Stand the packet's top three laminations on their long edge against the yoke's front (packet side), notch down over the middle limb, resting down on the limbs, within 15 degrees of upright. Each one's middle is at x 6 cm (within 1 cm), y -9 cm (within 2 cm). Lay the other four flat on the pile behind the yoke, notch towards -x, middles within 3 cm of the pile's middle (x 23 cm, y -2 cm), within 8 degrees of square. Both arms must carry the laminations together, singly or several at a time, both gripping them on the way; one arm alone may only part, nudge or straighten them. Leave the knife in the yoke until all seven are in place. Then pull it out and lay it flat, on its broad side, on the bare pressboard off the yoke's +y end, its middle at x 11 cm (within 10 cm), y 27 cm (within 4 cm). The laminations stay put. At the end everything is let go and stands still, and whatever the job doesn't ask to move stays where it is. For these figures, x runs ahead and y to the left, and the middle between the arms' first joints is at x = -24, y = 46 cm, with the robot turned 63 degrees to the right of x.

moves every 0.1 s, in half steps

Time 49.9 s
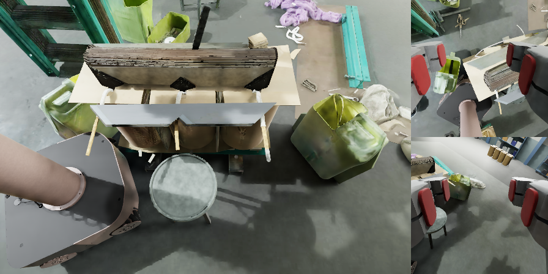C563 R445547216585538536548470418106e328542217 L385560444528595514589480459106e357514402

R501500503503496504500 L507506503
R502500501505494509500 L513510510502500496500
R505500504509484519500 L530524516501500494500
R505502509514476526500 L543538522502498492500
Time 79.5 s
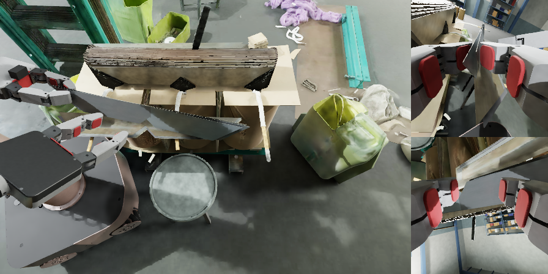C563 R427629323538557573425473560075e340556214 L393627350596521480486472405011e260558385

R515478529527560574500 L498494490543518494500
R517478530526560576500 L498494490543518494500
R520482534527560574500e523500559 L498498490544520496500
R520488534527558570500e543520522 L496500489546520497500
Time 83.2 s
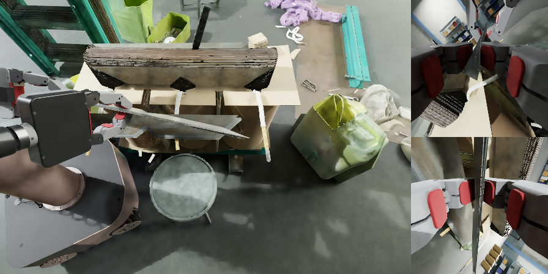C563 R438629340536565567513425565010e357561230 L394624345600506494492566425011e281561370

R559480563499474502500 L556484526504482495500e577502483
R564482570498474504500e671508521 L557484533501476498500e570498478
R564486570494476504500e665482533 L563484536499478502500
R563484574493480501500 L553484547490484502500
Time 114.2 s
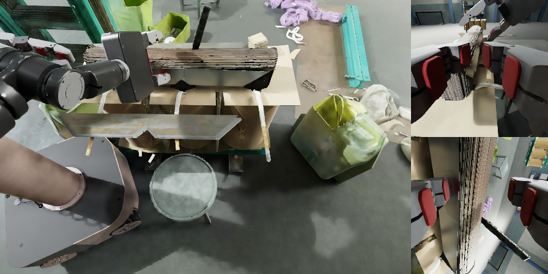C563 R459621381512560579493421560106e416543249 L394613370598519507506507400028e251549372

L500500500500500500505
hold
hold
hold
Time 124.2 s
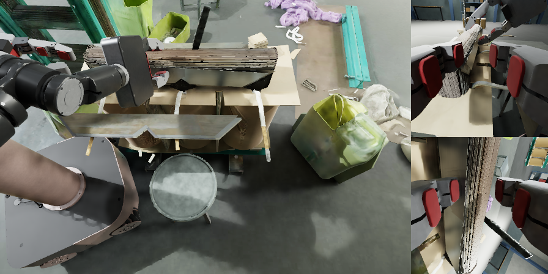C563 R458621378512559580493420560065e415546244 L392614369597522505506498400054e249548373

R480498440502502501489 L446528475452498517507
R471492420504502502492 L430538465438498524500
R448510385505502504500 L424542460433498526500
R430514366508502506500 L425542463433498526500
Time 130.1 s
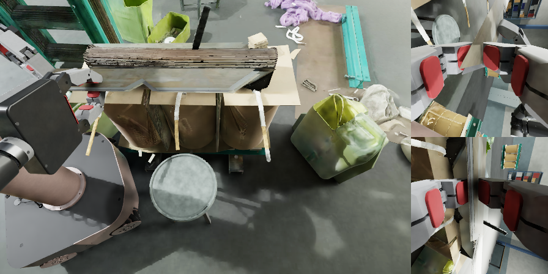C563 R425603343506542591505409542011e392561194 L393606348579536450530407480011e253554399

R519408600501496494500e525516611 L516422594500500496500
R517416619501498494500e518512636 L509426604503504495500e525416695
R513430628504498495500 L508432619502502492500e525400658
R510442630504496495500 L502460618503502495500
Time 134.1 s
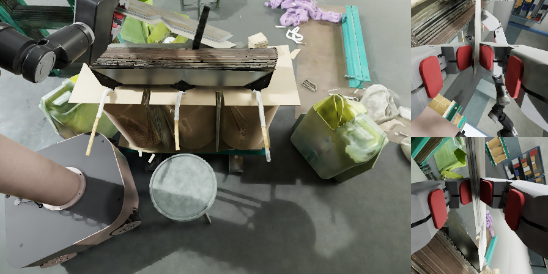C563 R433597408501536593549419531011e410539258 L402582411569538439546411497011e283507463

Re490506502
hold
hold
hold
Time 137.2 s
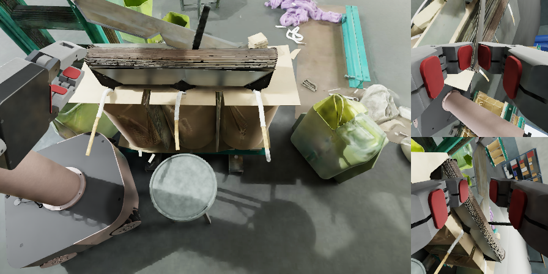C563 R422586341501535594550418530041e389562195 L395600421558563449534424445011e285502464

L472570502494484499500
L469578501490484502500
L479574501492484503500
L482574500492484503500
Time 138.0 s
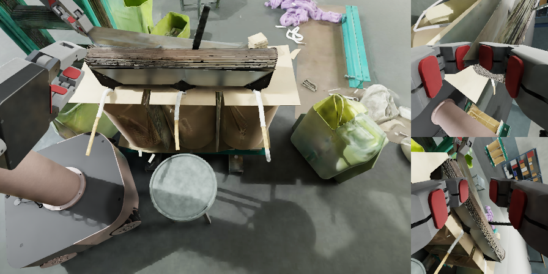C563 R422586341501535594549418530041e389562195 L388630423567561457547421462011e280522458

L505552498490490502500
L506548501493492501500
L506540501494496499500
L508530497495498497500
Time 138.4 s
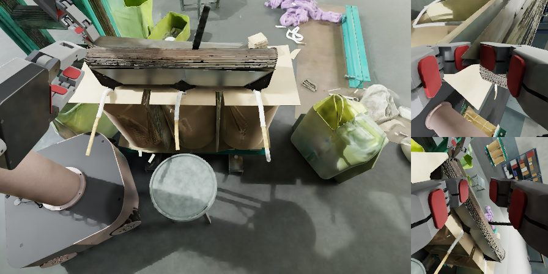C563 R422586341501535594549418530041e389562195 L390639423569558457549419468011e283531454

L507522499495498496500
L507514499
L500500500500500500500
L500500500500500500500
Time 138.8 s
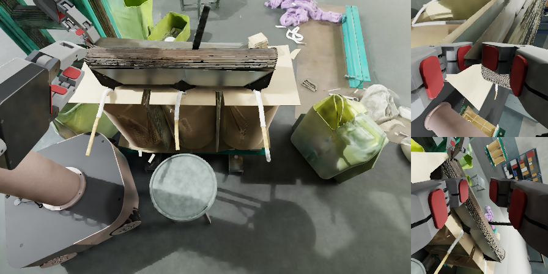C563 R422586341501535594549418530041e389562195 L389641423570557457548418469011e283533453

L498510514
L498496504
L500494513
L496492503
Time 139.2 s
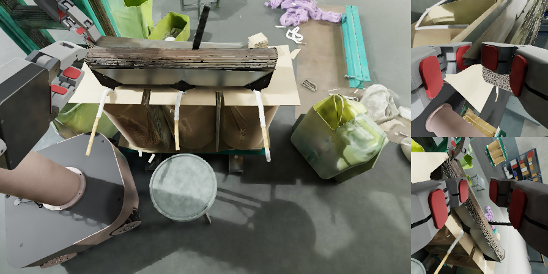C563 R422586341501535594549418530041e389562195 L389640425570558458549419469011e283533453

hold
hold
hold
hold
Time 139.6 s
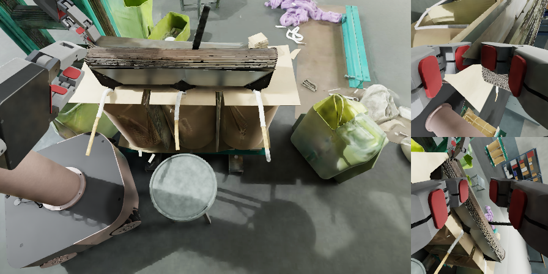C563 R422586341501535594549418530041e389562195 L389640425570558458549419469010e282532453

hold
hold
L508476497502498501540
L517454497505496503540
L521462497507492512540
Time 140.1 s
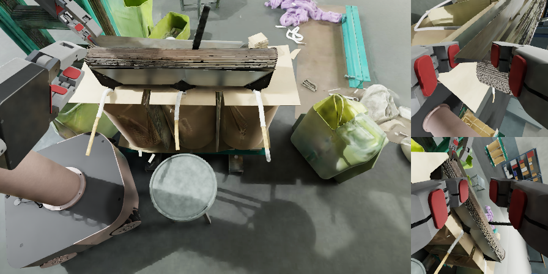C563 R422586341501535594549418530041e389562195 L391635424569561461553421468061e280528455

L522484499510486520529
L524494500513484524511
L525498498512484526500
L521500499508490517505
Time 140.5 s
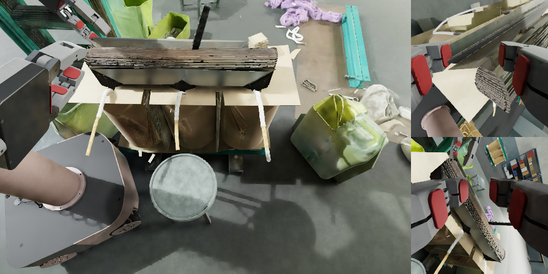C563 R422586341501535594549418530041e389562195 L396635425560576475569435470082e283522459

L515502501505494509500
L495504506503496504500
L482498505
L466502511
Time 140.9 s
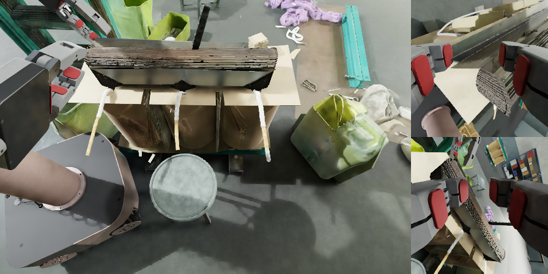C563 R422586341501535594549418530041e389562195 L394635426559577478572437471080e283521459

L462502515
L467502513
L473502510
L485500504
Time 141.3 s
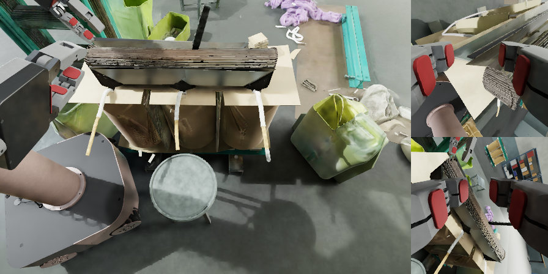C563 R422586341501535594549418530041e389562195 L389635428559577478572437471081e279519459

L495502502
hold
hold
hold
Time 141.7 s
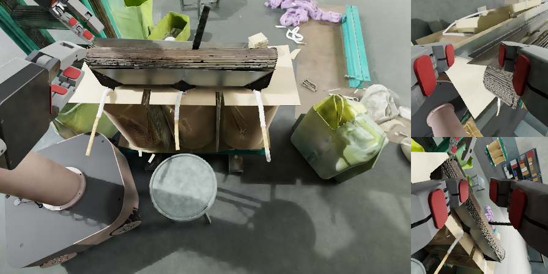C563 R422586341501535594549418530041e389562195 L388635428559577477572437471080e278519459

hold
hold
hold
hold
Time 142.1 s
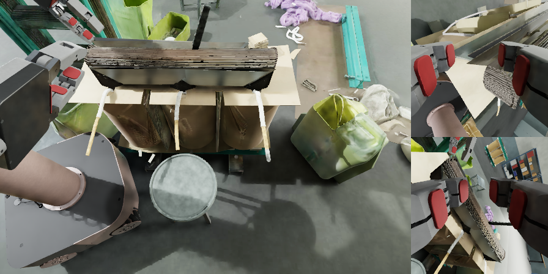C563 R422586341501535594549418530041e389562195 L388635428559577477572437471079e278519459

hold
hold
hold
hold
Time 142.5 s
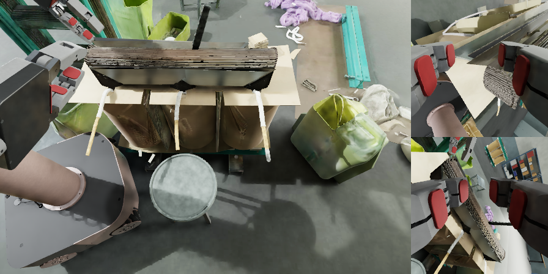C563 R422586341501535594549418530041e389562195 L388635428559577477572437471080e278519459

hold
hold
hold
hold
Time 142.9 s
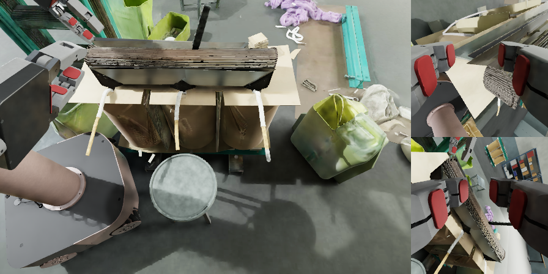C563 R422586341501535594549418530041e389562195 L388635428559577477572437471079e278519459

hold
hold
hold
hold
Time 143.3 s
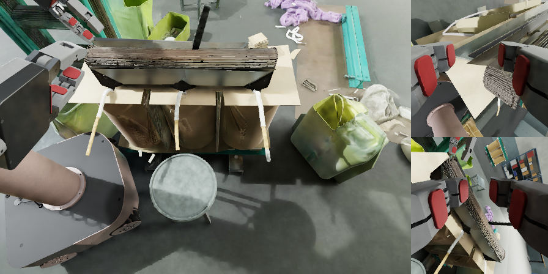C563 R422586341501535594549418530041e389562195 L388635428559577477572437471079e278519459

hold
hold
hold
hold
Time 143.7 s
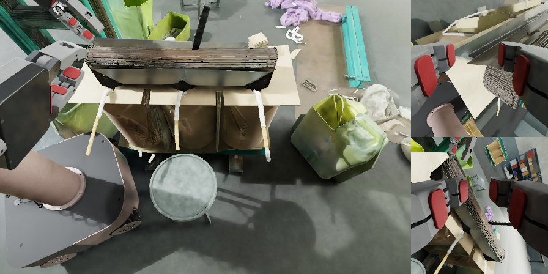C563 R422586341501535594549418530041e389562195 L388635428559577477572437471079e278519459

hold
hold
hold
hold
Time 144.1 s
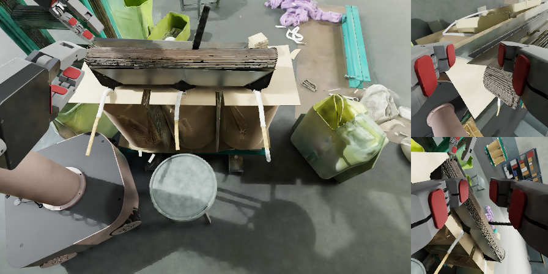C563 R422586341501535594549418530041e389562195 L388635428559577477572437471079e278519459

hold
hold
hold
hold
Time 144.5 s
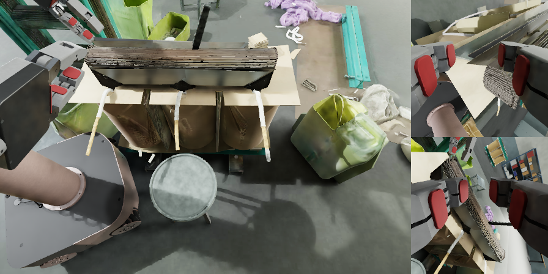C563 R422586341501535594549418530041e389562195 L388635428559577477572437471080e278519459

hold
hold
hold
hold
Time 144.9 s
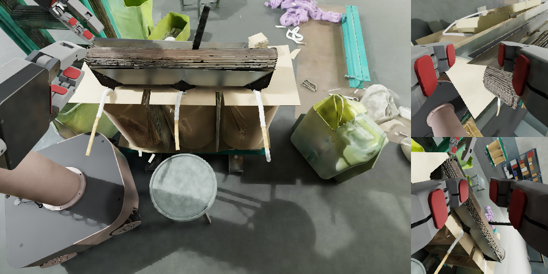C563 R422586341501535594549418530041e389562195 L388635428559577477572437471080e278519459

hold
hold
hold
hold
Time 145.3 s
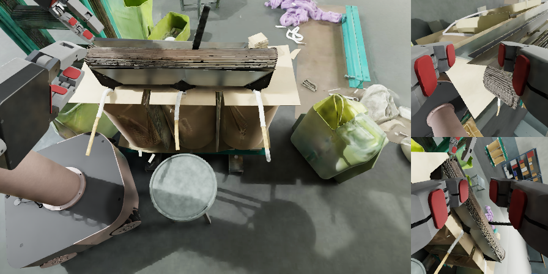C563 R422586341501535594549418530041e389562195 L388635428559577477572437471080e278519459

hold
hold
hold
hold
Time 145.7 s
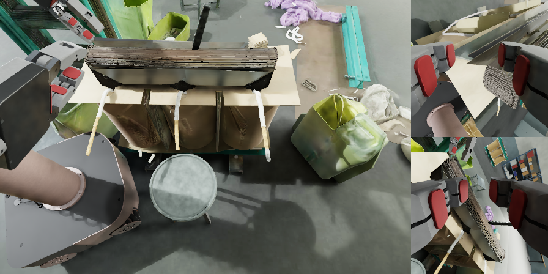C563 R422586341501535594549418530041e389562195 L388635428559577477572437471080e278519459

hold
hold
hold
hold
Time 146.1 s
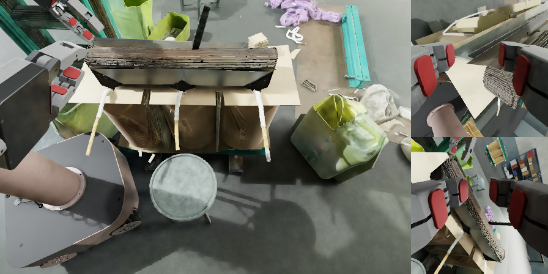C563 R422586341501535594549418530041e389562195 L388635428559577477572437471081e278519459

hold
hold
hold
hold
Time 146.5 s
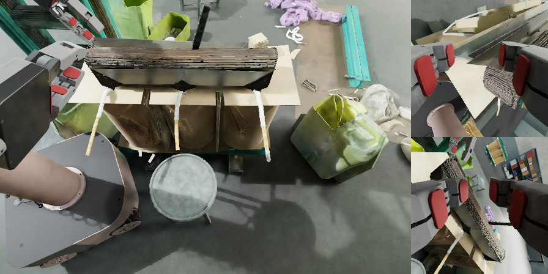C563 R422586341501535594549418530041e389562195 L388635428559577477572437471081e278519459

hold
hold
hold
hold
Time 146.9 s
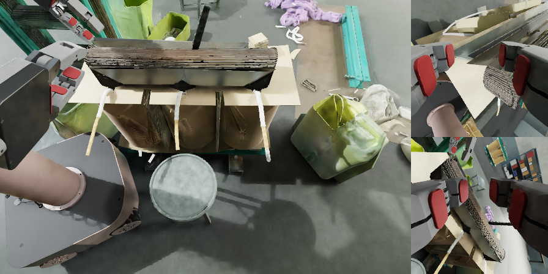C563 R422586341501535594549418530041e389562195 L388635428559577477572437471081e278519459

hold
hold
hold
hold
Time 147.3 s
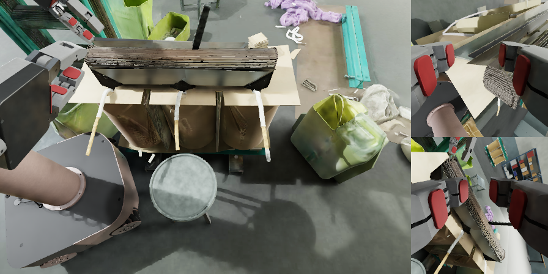C563 R422586341501535594549418530041e389562195 L388635428559577477572437471081e278519459

hold
hold
hold
hold
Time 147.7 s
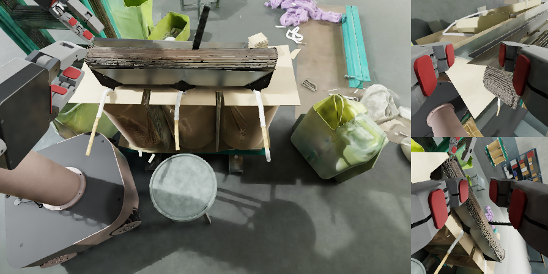C563 R422586341501535594549418530041e389562195 L388635428559577477572437471081e278519459

hold
hold
hold
hold
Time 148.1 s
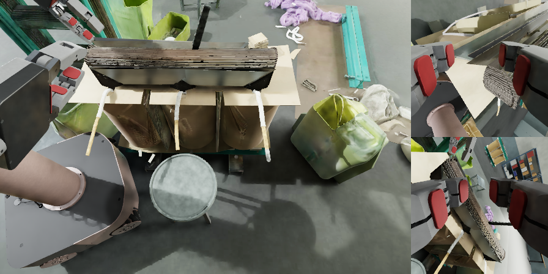C563 R422586341501535594549418530041e389562195 L388635428559577477572437471081e278519459

hold
hold
hold
hold
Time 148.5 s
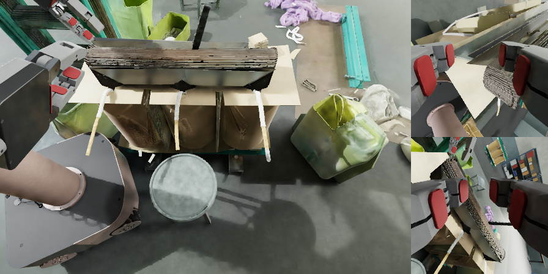C563 R422586341501535594549418530041e389562195 L388635428559577477572437471081e278519459

hold
hold
hold
hold
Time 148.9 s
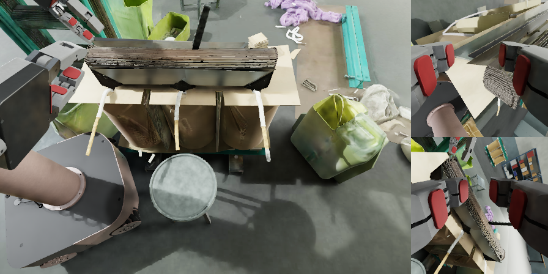C563 R422586341501535594549418530041e389562195 L388635428559577477572437471082e278519459

hold
hold
hold
hold
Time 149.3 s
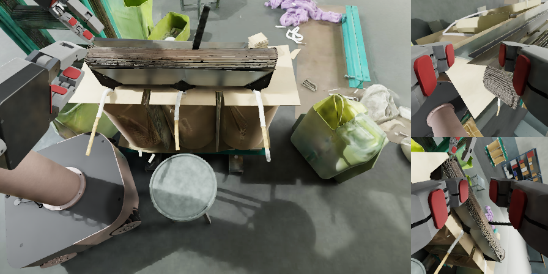C563 R422586341501535594549418530041e389562195 L388635428559577477572437471081e278519459

hold
hold
hold
hold
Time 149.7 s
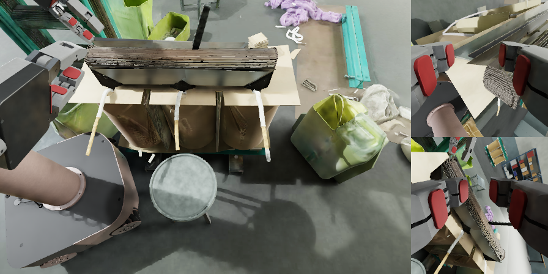C563 R422586341501535594549418530041e389562195 L388635428559577477572437471081e278519459

hold
hold
hold
hold
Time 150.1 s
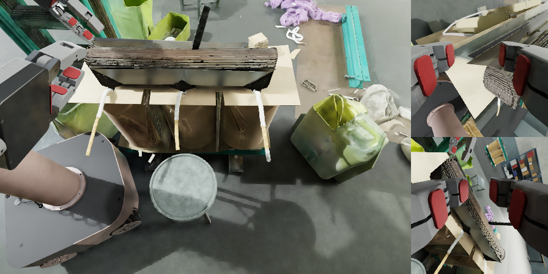C563 R422586341501535594549418530041e389562195 L388635428559577477572437471081e278519459

hold
hold
hold
hold
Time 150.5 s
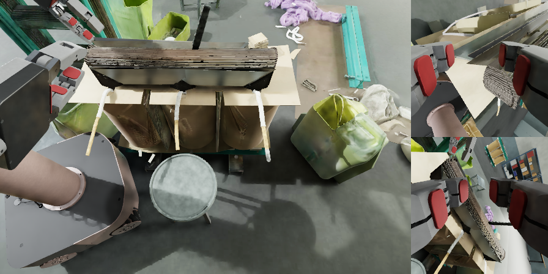C563 R422586341501535594549418530041e389562195 L388635428559577477572437471081e278519459

hold
hold
hold
hold
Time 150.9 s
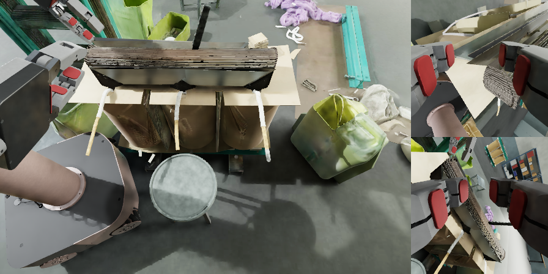C563 R422586341501535594549418530041e389562195 L388635428559577477572437471081e278519459

hold
hold
hold
hold
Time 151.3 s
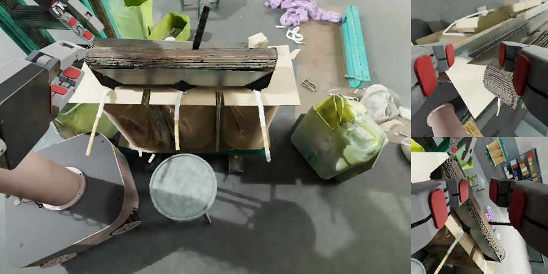C563 R422586341501535594549418530041e389562195 L388635428559577477572437471081e278519459

hold
hold
hold
hold
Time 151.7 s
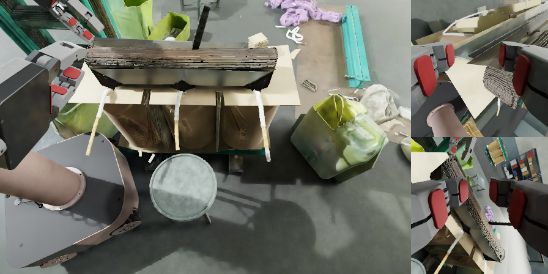C563 R422586341501535594549418530041e389562195 L388635428559577477572437471081e278519459

hold
hold
hold
hold
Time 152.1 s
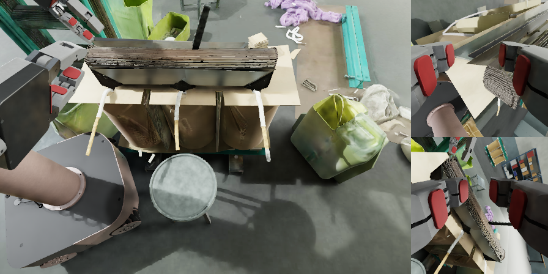C563 R422586341501535594549418530041e389562195 L388635428559577477572437471081e278519459

hold
hold
hold
hold
